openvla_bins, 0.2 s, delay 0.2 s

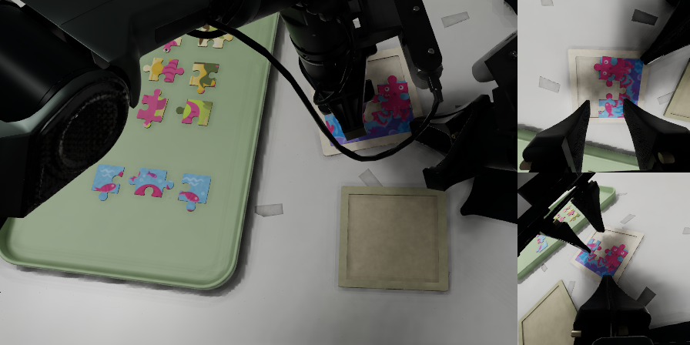R 169 -45 746, -64 -13 76, 70 -51 50, 0. L 94 -86 761, 29 33 90, 20 90 -39, 45. Camera 709, -14 -36 -92

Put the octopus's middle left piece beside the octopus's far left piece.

128 128 128 128 128 128 0 128 128 129 127 127 129 116
